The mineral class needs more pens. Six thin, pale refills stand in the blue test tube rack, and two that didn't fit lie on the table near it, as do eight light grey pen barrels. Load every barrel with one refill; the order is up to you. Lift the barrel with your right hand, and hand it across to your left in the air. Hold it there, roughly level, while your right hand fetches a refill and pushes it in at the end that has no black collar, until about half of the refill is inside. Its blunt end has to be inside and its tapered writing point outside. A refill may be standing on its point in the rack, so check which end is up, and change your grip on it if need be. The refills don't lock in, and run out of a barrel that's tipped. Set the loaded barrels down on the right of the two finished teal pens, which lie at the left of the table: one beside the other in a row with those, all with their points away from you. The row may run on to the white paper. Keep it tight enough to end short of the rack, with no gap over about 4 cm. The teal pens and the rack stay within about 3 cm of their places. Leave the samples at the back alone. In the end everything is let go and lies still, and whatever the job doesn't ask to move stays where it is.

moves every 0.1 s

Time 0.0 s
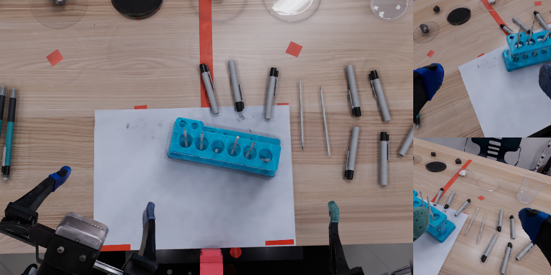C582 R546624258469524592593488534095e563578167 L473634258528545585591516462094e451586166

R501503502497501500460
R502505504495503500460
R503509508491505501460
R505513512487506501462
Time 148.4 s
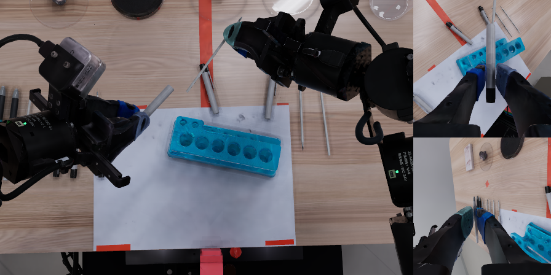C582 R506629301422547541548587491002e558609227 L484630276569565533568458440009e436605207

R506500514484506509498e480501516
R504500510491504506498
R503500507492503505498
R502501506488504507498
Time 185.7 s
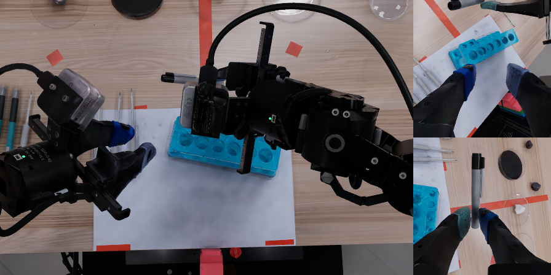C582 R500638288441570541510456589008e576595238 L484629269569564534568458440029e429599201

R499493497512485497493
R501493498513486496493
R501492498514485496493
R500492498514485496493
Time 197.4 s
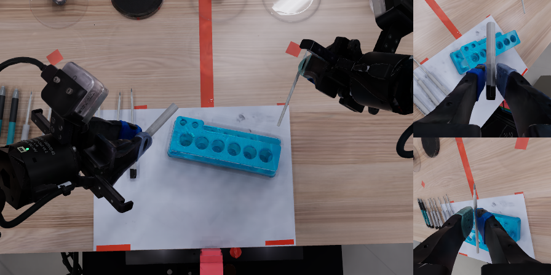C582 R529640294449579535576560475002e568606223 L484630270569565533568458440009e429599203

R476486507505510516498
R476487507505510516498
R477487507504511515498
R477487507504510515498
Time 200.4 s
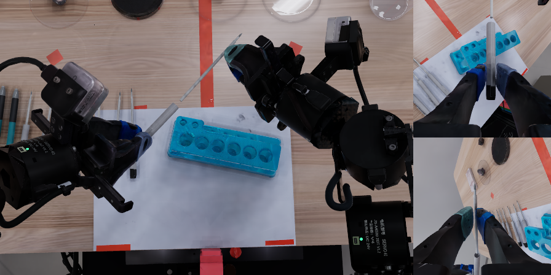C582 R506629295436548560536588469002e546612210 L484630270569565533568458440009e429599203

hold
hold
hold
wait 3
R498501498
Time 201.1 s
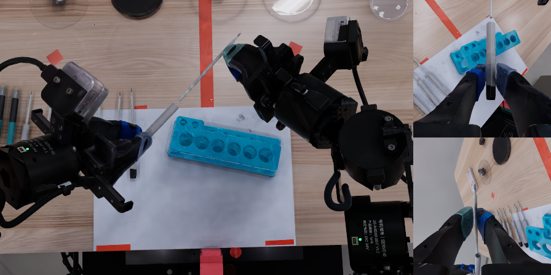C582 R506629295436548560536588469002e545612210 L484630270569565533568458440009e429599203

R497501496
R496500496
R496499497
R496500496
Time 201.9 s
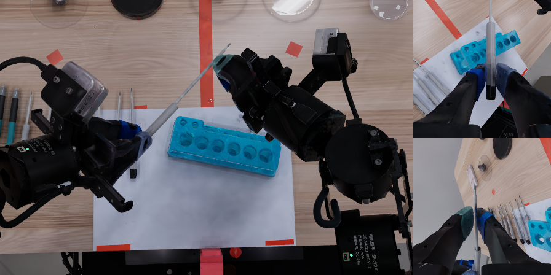C582 R503629292436547561536588469002e545612207 L484630270568565533569458440009e429599203

hold
hold
hold
R497500496
R492500491
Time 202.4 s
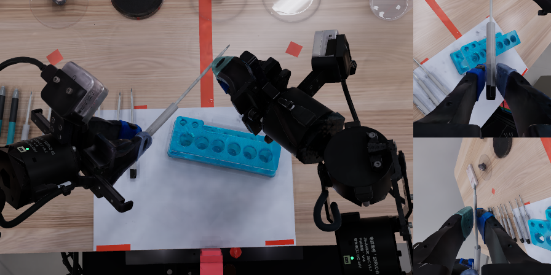C582 R502629291436547561536588469002e545612206 L484630270568565533569458440009e429599203

R487500485
R483499482
R485500483
R488500486e503497489
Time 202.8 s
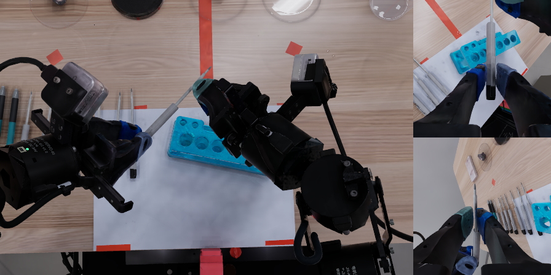C582 R497629285436547561536588469002e544611201 L484630270568565533569458440009e429599203

R494500493500500500518e507499496
R498500497500500500518
R508496496500500500512
R515492492
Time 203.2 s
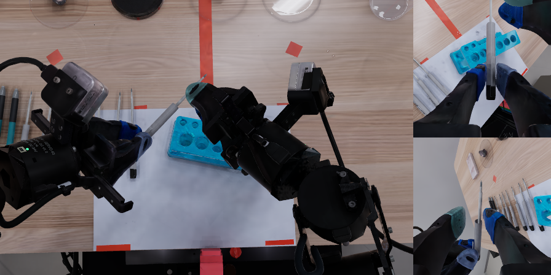C582 R496628283436547560535588469019e545610200 L484630270568565533569458440009e429599203

R525490490504498495511 L500503500501498501492
R530489488507496491511 L499505500501496503492
R520492492505497494506 L500504498500497502492
R512497495507495492500 L500507498502494503492
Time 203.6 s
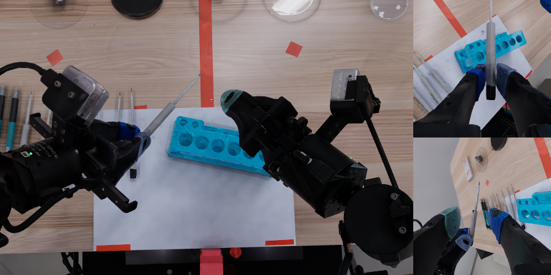C582 R507625279438548562545587477029e554608195 L483632271564567538574462444009e430600201

R511500496510492488500 L498513499503489506492
R514501495511492485500e514494494 L499517495502487507492
R513500495512492486500e513493493 L499518495502486507492
R514501495512492486500 L499518494503486507492
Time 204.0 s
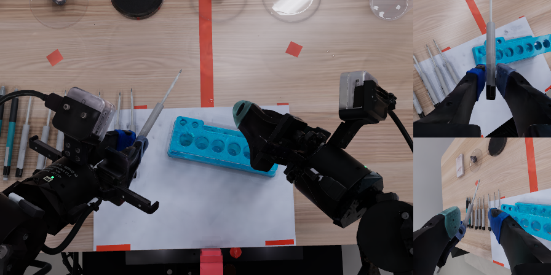C582 R511625278440549563562578498029e560605194 L481639271546571553587474459009e435601194

R515502496511492485500 L500518494503486507492
R515501496511493485500 L500519494502485507492
R515500496512493486500 L499520495502485508492
R514501495512492486500 L498527495502485508492
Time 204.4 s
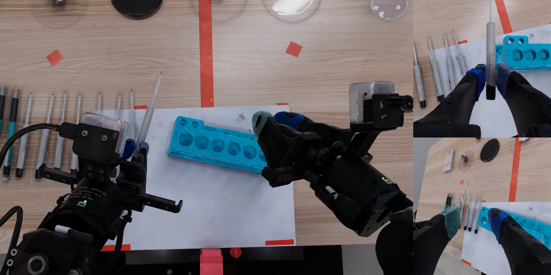C582 R516625276442550565574565516029e567602192 L480645270526572564596486476009e442603189

R515501496512492485500 L499531495502485508492
R514501496511493486500 L499537494501487507492
R512501497509494488500 L500536495501490505492
R509501497506495491500 L499531495499493504492
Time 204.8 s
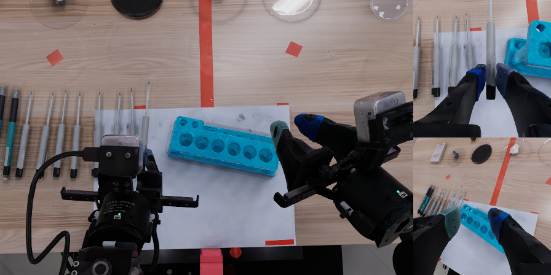C582 R522625275445550567582546533029e573597190 L479657269506571570600496495009e452606187

R511500497508494490500 L500524497499495504492
R513500497511493488500 L499518501501496504492
R509501498507496491500 L500512501
R509502497506496491500 L500505501
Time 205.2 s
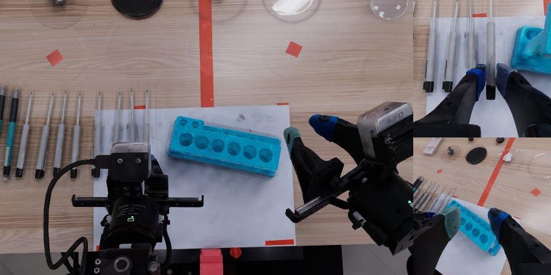C582 R526625274447549569585528545029e577593189 L479665268499571570600501501009e456607188

R510501497508494490500
R509501497506495491500
R509502498505496492500
R508501498506496492500
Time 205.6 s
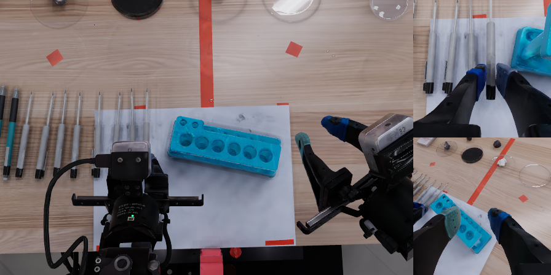C582 R529625273447548570583513553029e580589188 L479665269499571570600501501009e456607188

R509502498506496492500
R507502497504497494500
R506502498503498495500
R505501498504497495500
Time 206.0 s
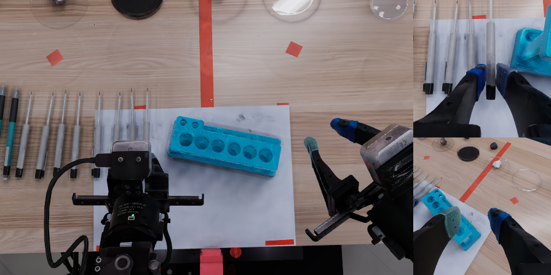C582 R531625273448547572582503558029e581587188 L479665269499571570600501501009e456607188

R504501499502498496500
R503502500
R502501500
R502501501
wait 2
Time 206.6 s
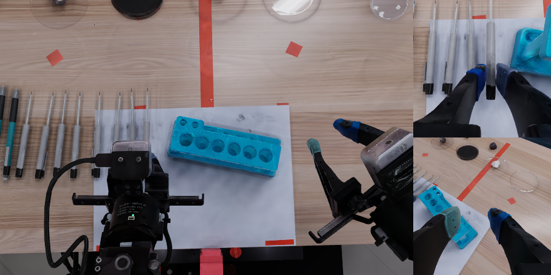C582 R532625272448547572581500558029e581586187 L479665269499571570600501501009e456607188

hold
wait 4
L500507500
L500514499
L500518499
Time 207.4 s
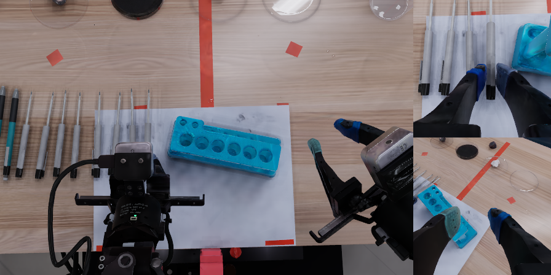C582 R532625272449547571581500558029e581586187 L479668269499571571600501500009e457608189

L499519500
L498513501
L498507500
L499502500500499499514
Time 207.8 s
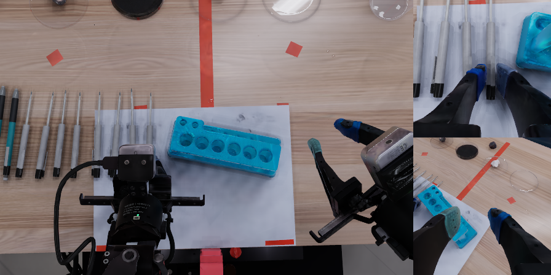C582 R532625272449547571581500558029e581586188 L479673269499571570600501500010e458609190

L499501500500499499505
hold
hold
L499493500
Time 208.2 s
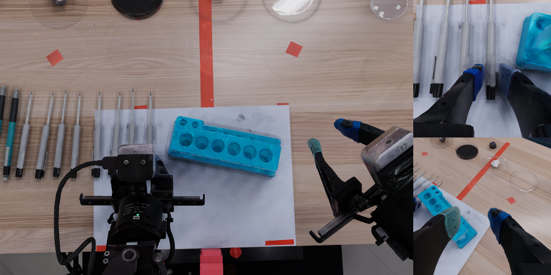C582 R532625272449547571581500558029e581586188 L479673269499571570600500501014e458608190

L499485500
L497470499
L494460497501501500500
L483456493505504499516
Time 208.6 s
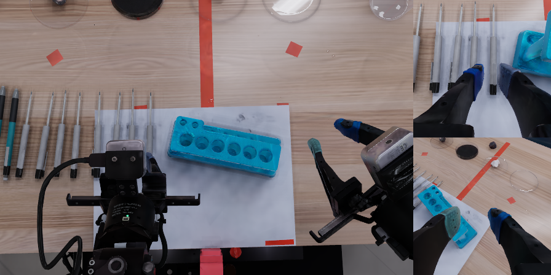C582 R532625272449547571581500558029e581586188 L477661268500570571600500500017e453605186

L473458489507506499516
L463464484507507501509
L462464485508508500500
L463468485506507500500
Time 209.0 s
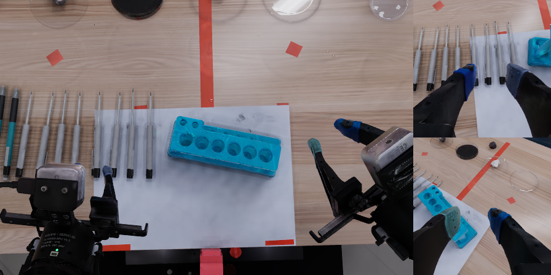C582 R532625272449547571581500558029e581586188 L463646263508563578600499490029e439593177

L466470486506507500500
L476478489505505500500
L482486491502503501500
L493493494
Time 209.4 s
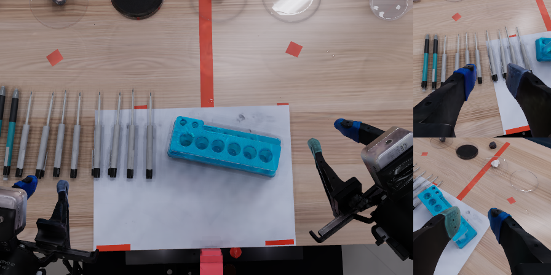C582 R532625272449547571581500558029e581586188 L454639259512558580599500485029e432581173

L498496498
L502498499
L502498500
L502499500
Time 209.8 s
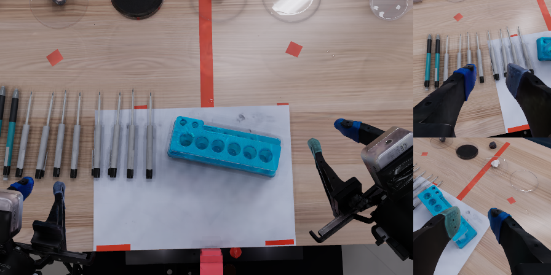C582 R532625272449547571581500558029e581586188 L453638259512558580599500485029e432580173

L502499500
hold
hold
hold
